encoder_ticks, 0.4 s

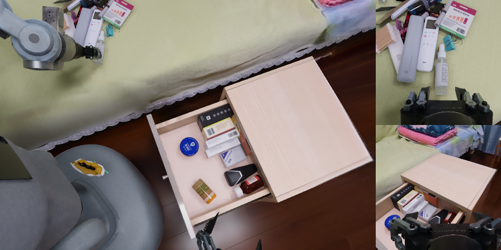R joints -112 77 71 137 19 -33 -38, 301 -318 493, 79 23 -57, 27 -96 -2, 103. L joints 155 21 -78 -124 -134 -33 -62, 330 360 350, 34 31 -89, 69 -73 1, 50. Camera 254 -193 1067, 20 21 -96, 74 -67 1
770,2928,2853,3604,2262,1675,1616,103,3809,2282,1164,632,528,1671,1344,50

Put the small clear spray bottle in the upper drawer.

770,2928,2853,3604,2262,1675,1616,103,3832,2334,1195,719,484,1659,1425,50
